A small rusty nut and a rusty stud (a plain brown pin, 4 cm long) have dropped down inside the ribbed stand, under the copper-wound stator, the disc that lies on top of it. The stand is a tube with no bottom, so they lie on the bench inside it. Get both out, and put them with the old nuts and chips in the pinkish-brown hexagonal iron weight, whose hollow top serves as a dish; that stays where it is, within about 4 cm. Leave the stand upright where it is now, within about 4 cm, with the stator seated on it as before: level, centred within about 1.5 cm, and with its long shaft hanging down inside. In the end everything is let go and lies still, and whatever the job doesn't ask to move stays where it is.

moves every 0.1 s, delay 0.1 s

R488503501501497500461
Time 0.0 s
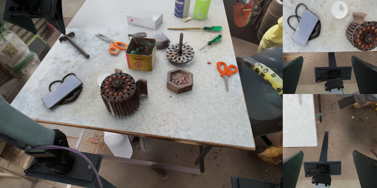C554 R605563324510588547598499481087 L430564353509588546599498483087

R477505503501494500461
R456507505503488500478
R443505506506486501500
R433506505507485501500
R431508505507485502500
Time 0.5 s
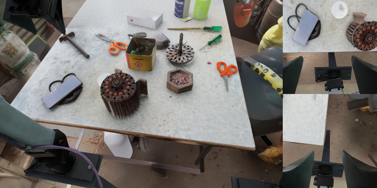C554 R589569327500588547600501499048 L430564353509588546599498483087

R430510505506486502500
R431510505506486502500
R432510506506486502500
R432510506505486502500
R432513507504486502500
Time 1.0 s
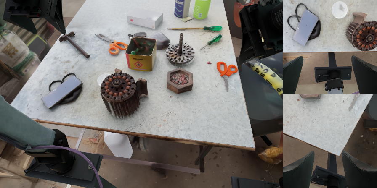C554 R558575329483584551596502528048 L430564353509588546599498483087

R430516509503486502500
R431519508503486501500
R430518508504485501500
R431519508503485501500
R431520508503485501500
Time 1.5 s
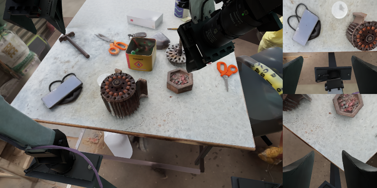C554 R527582332468582548585502552048 L430564353509588546599498483087

R430518510504485502500
R427511511506484503500
R429508511507484504500
R430509510506484504500
R441507508505487504500
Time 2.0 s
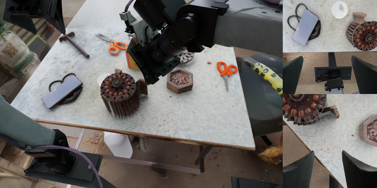C554 R499595335459581542573501568048 L430564353509588546599498483087

R450505507504489504500
R460499506504491504500
R465495506504492505500
R471493504504494505500
R474493503504494504500
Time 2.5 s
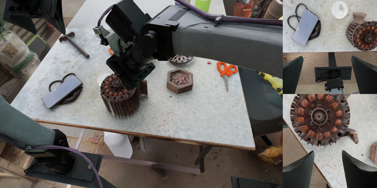C554 R485602337455580539565500576048 L430564353509588546599498483087

R480491503503496504500
R484490503503497504500
R487489503503498504500
R488488503503498504500
R488488503503498504500
R488488503503498504500
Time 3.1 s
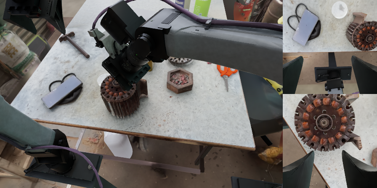C554 R482603338454580538563500578048 L430564353509588546599498483087

R490491501502498503500
R494496500
R497499500
hold
hold
